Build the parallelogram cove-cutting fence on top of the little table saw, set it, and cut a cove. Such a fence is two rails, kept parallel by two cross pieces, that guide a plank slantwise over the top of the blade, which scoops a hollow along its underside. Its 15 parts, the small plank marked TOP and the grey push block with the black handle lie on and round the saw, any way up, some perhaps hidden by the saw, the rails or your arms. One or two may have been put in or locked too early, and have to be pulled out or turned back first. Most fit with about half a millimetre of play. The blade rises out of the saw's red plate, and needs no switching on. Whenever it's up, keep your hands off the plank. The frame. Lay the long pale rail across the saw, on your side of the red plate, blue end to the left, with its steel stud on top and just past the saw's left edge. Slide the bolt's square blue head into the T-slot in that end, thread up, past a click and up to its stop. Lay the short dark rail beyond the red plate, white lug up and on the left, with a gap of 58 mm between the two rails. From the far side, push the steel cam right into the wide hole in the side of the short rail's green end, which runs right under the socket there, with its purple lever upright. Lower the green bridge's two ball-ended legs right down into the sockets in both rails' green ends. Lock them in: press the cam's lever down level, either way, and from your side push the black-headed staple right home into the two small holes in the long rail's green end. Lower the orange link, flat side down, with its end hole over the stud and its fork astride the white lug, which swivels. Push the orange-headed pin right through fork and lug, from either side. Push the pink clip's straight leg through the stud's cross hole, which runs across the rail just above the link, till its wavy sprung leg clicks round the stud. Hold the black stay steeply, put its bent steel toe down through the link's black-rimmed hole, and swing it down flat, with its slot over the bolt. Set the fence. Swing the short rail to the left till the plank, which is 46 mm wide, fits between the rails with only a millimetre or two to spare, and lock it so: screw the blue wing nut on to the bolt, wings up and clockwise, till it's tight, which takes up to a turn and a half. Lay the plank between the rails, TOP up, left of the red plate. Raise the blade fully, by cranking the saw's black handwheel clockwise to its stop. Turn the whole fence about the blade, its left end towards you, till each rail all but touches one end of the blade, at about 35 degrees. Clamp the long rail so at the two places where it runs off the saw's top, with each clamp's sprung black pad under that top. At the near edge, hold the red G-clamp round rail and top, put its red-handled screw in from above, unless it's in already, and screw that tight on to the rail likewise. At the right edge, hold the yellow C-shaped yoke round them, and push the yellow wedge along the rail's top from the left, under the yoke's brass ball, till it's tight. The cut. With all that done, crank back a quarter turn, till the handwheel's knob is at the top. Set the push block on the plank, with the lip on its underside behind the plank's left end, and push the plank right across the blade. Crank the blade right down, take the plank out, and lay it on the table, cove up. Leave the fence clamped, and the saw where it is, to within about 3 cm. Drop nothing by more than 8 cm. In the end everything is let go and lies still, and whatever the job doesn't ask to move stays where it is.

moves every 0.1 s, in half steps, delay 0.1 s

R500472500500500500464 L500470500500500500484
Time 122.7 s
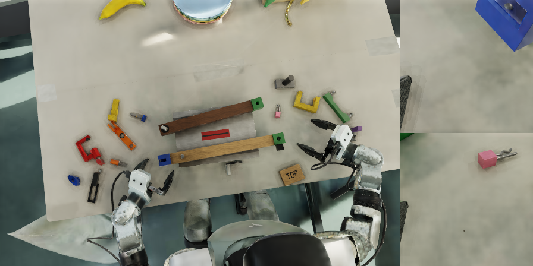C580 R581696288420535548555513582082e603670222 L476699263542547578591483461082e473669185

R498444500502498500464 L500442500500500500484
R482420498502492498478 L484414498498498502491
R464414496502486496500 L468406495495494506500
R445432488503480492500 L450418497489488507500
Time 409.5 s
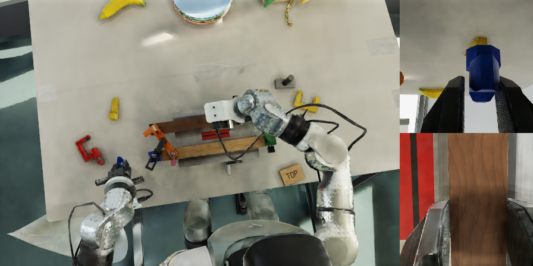C580 R518688295458591495485498599030e569639268 L453677264481576562404499471016e455637195

L537478512502510498490
L533480514502508498490
L533478514504508498490
L527480513504506496490
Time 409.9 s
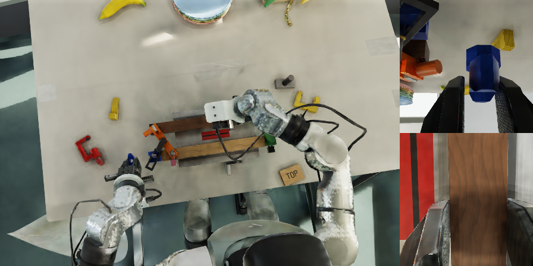C580 R518688295458591495485498599030e569639268 L460674266485577562402499479016e455635197

L523482511502506496490
L519484510
L517486510502504498490
L515486510
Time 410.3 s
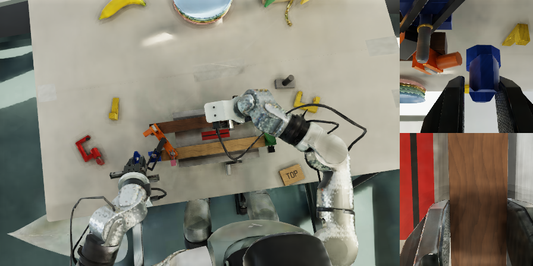C580 R518688295458591495485498599030e569639268 L464672267488577563401499483016e454633199

L515486510504502498490
L513488509
L507490507
L503492506
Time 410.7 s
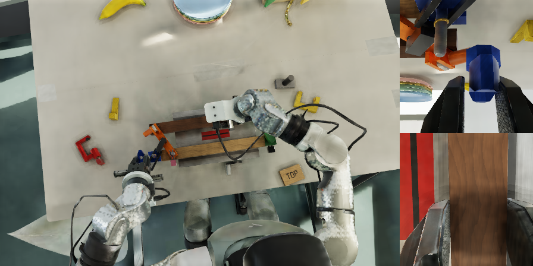C580 R518688295458591495485498599030e569639268 L466671268490577563401499485016e454632200

L501492506
L501494506
L499494506
L499494506
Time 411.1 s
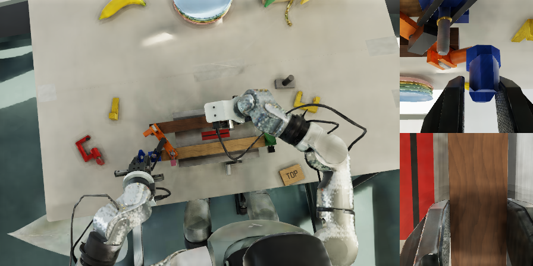C580 R518688295458591495485498599030e569639268 L467671268490576564401499485016e454632200

L500496504
hold
hold
hold
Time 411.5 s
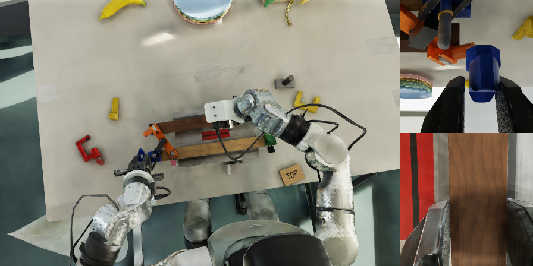C580 R518688295458591495485498599030e569639268 L467670268490576564401500485016e454632201

hold
L510500501
L518498502
L522500502498502498490
L520502500
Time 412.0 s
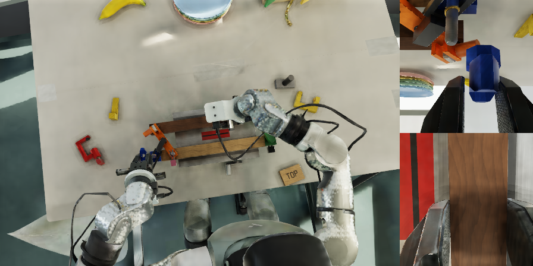C580 R518688295458591495485498599030e569639268 L468670269490576565401500485016e454631201

L514502500
L514504500
L514506502
L516506502
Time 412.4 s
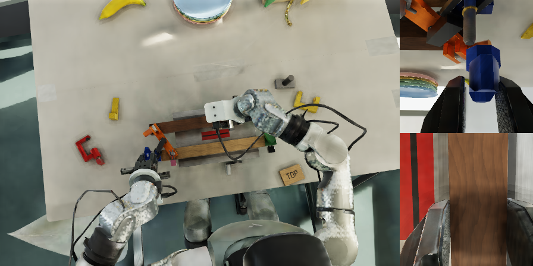C580 R518688295458591495485498599030e569639268 L471670270491576564401501485016e454630203

L510504499
L504504498
L500504498
L500504498
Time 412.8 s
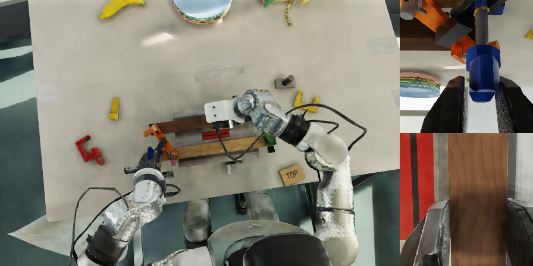C580 R518688295458591495485498599030e569639268 L472670270491576565401501485016e454629204

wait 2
L500506498
L500508498498498500490
L500508498
L498508500
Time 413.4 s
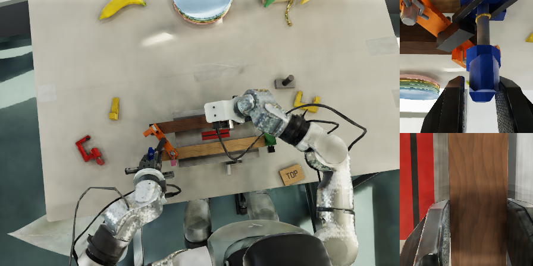C580 R518688295458591495485498599030e569639268 L473671270491577564401501484016e454629204

L498508500
L498508500
L500508500
L500508500
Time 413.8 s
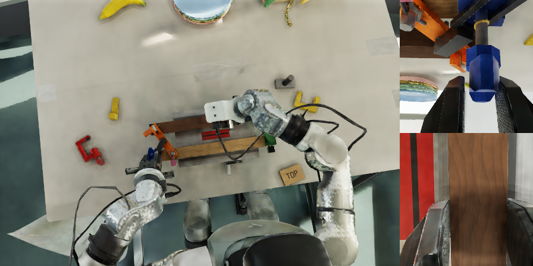C580 R518688295458591495485498599030e569639268 L472672269491577563401501484016e454629204

L498506500
L498504500
hold
hold
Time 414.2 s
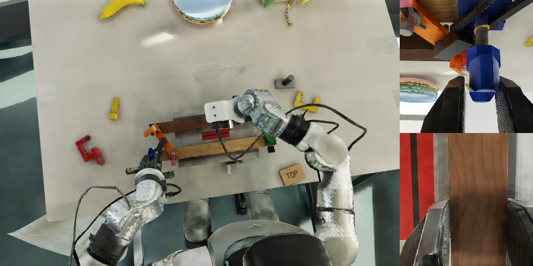C580 R518688295458591495485498599030e569639268 L472673269490577563401501484016e454629204

hold
L500508500
L500512500
L500510500
L500510500
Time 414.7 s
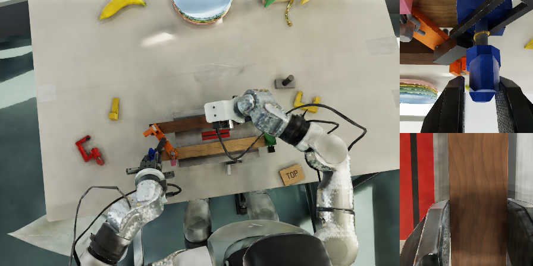C580 R518688295458591495485498599030e569639268 L472674269490577563401501484016e454629204

L500514500
L500512500
L500512502
L500514500
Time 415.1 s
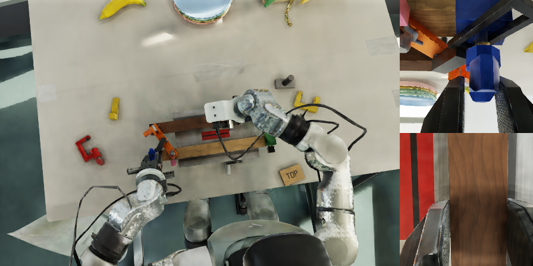C580 R518688295458591495485498599030e569639268 L472676269490577563401501483016e454628204

L500510500
L500506498
L500500500500500500490
hold
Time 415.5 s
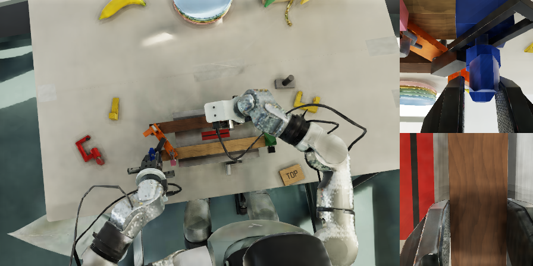C580 R518688295458591495485498599030e569639268 L472677270490576564401501483016e454628205

L500498498
hold
hold
hold
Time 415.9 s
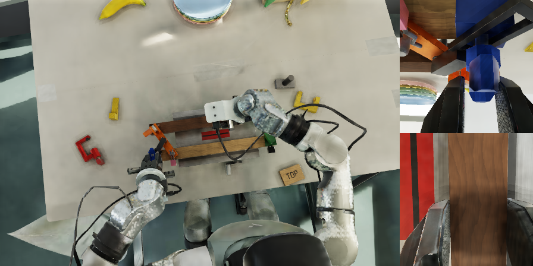C580 R518688295458591495485498599030e569639268 L472677270490576564401501483016e454628205

hold
hold
L500502498
L502504496
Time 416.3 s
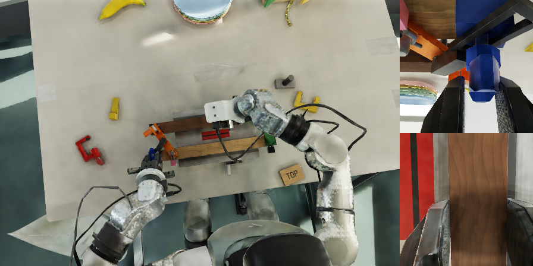C580 R518688295458591495485498599030e569639268 L472677270490576564401501484016e454628204

L502506496498502500490
L502508496
L500508496
L500508496
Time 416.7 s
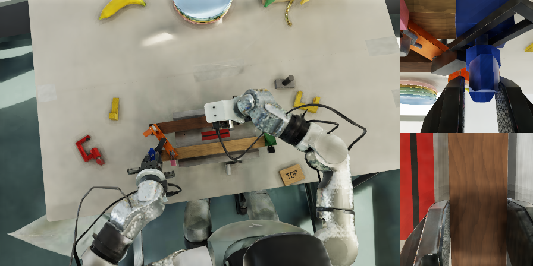C580 R518688295458591495485498599030e569639268 L472677270490576564401501483016e454629204

L500508496
L500506496
L500506496
L500506496
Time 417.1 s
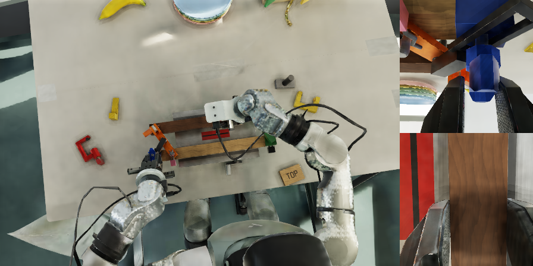C580 R518688295458591495485498599030e569639268 L472677270490576565401501483016e454628204

L500506498
L500504498
L500504496
L502504496
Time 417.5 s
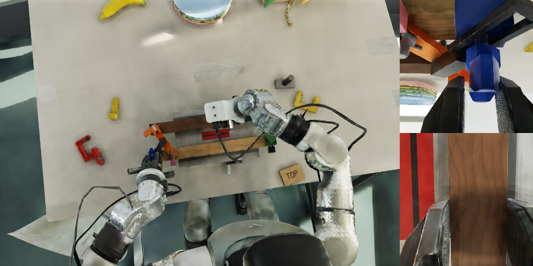C580 R518688295458591495485498599030e569639268 L472677270490576564401501484016e454628205

L502504496
L500502498498500500514
L500500498500500500512
L498498500500500500509
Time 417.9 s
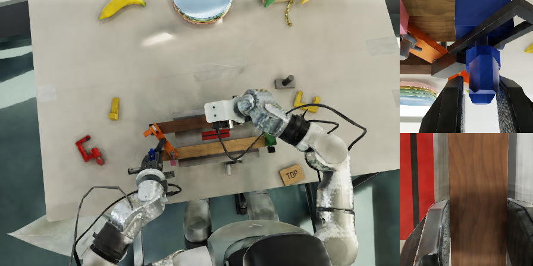C580 R518688295458591495485498599030e569639268 L472678269490576564401501484022e454628205

L498496502
L498494504
L500494504
L500494504
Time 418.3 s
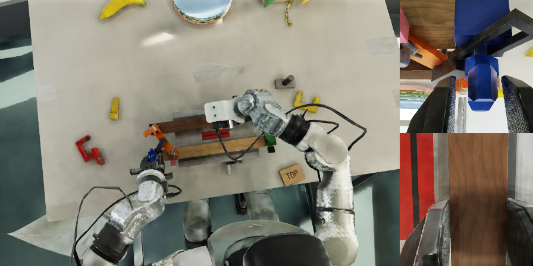C580 R518688295458591495485498599030e569639268 L472678269490577563401500484026e454628204

L500494504
L500494504
L500496502
hold
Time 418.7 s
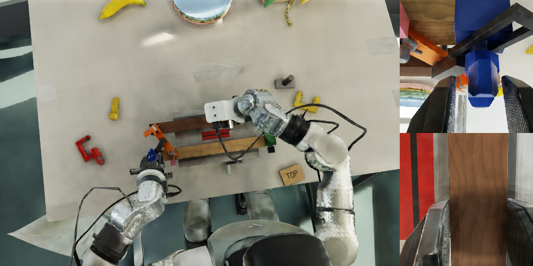C580 R518688295458591495485498599030e569639268 L472678269490576564401501484026e454629204

hold
hold
L503472488
L505444474500498502500
L505454476
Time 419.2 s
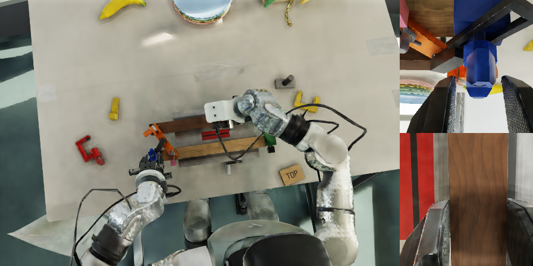C580 R518688295458591495485498599030e569639268 L472675268490576565402501483026e454629203

L505480487
L500498496
hold
Le495530506
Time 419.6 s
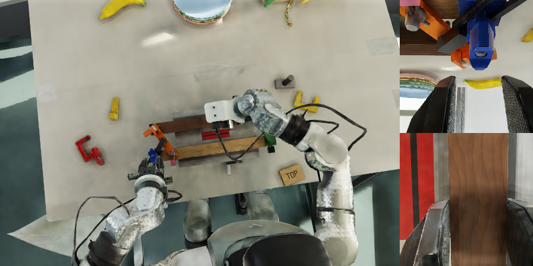C580 R518688295458591495485498599030e569639268 L473670266490576565401500483026e454632201

Le493558513
L501510494e494576519
L500524486488502501500e499576524
L501520488490502499500e505580529
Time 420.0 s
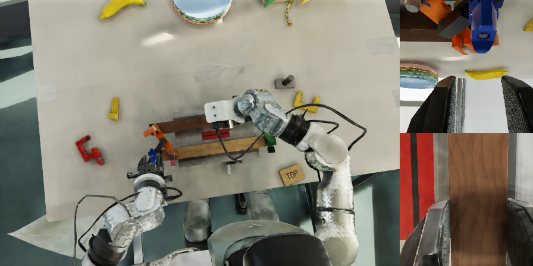C580 R518688295458591495485498599030e569639268 L473668268489573568401501483026e453640203

L503520490490502499500e509578533
L507514495494504501500
L508506499498506502500
L508500503
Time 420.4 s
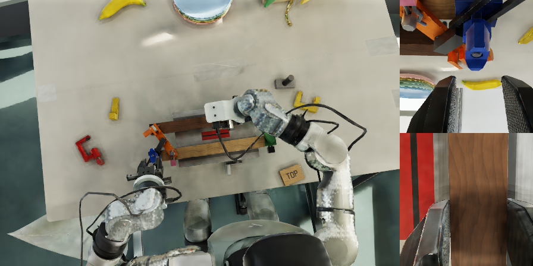C580 R518688295458591495485498599030e569639268 L472671266489576564402501482026e454649206

L507496507
L504496504
L502498502
hold
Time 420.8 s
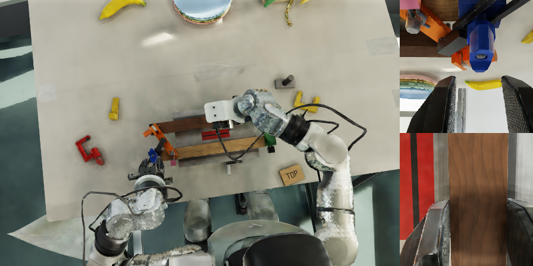C580 R518688295458591495485498599030e569639268 L473671266490576564401500484026e454651207

hold
hold
hold
L499498530492500499473
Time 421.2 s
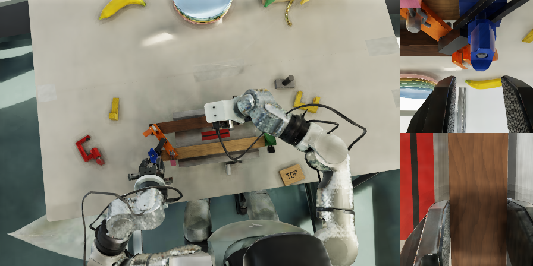C580 R518688295458591495485498599030e569639268 L473670266490576565401500484026e454651209

L496498560484500498473
L492504570480498496486
L495520550467494492500e503432563
L500522534456496493500e511446570
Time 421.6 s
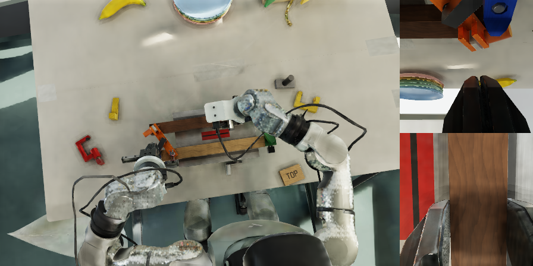C580 R518688295458591495485498599030e569639268 L474668277492579561401500487000e454643218

L503522506451494493500
L512532483445498490500
L510524461458498494500
L512510459474500495500
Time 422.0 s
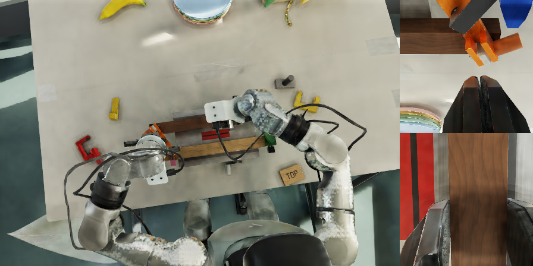C580 R518688295458591495485498599030e569639268 L475670279495592538401500485000e456636228

L510502461486498497500e496468479
L513498471492500497500e498466482
L511500477494500497500
L512504479492502495500
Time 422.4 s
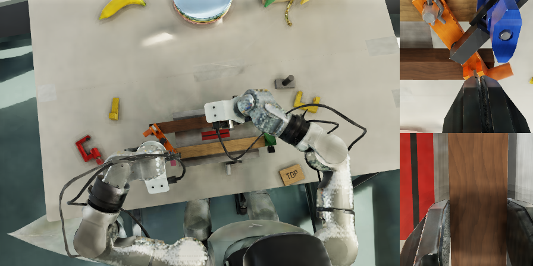C580 R518688295458591495485498599030e569639268 L476671273494596529401499484000e455632226

L510498485
L508496485496500498500
L508496485
L507496489496500498500e501480492
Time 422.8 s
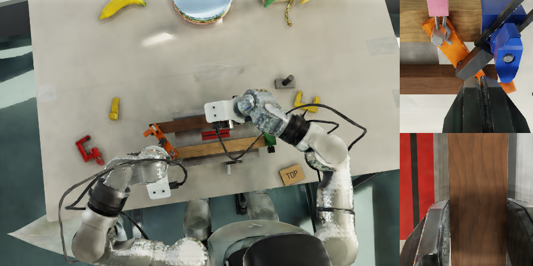C580 R518688295458591495485498599030e569639268 L477672269496597525401500485000e455631225

L505496494e503480494
hold
L500506496
hold
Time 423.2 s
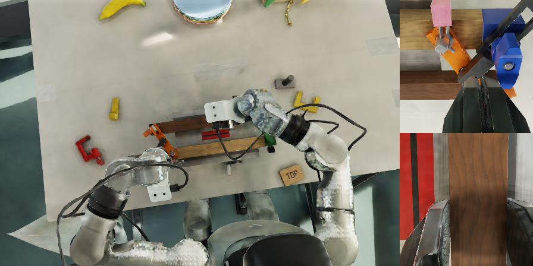C580 R518688295458591495485498599030e569639268 L478671268496597523401500485000e455628224

L502496504
L500496504
L500496504
hold
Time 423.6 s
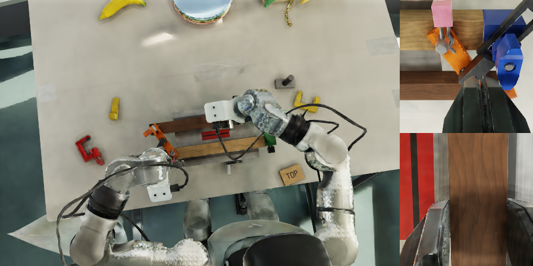C580 R518688295458591495485498599030e569639268 L478671268497597523401500485000e455628224

hold
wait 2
L502508502
L502514502
L500518502
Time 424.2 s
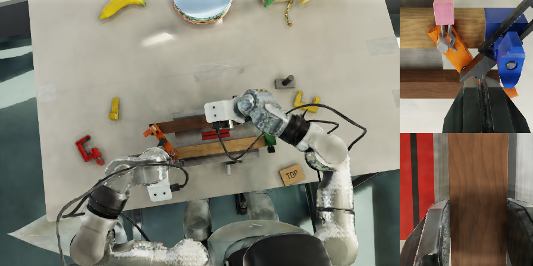C580 R518688295458591495485498599030e569639268 L478672268497597524401501485000e455628224

L500516502
L500516500
L498518500
L498518500
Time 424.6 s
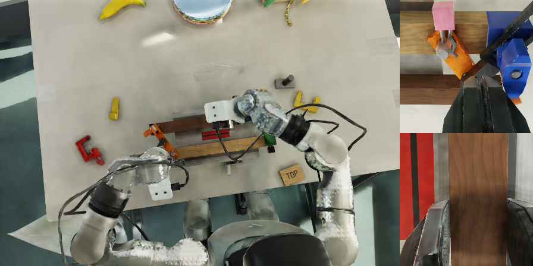C580 R518688295458591495485498599030e569639268 L478674268498597524401501485000e455629224

L498510500
L500504500
hold
hold
